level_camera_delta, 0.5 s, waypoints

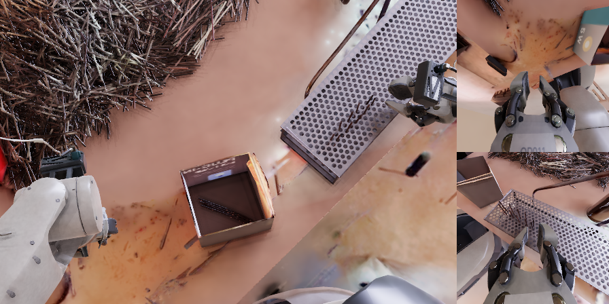R 286 1247 422, -87 46 20, 23 1 97, 18. L -216 1186 167, 0 100 0, 98 0 21, 19. Camera 1383, 0 97 25, 100 0 0

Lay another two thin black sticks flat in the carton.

R478518506501500500501 L500500500500500500501
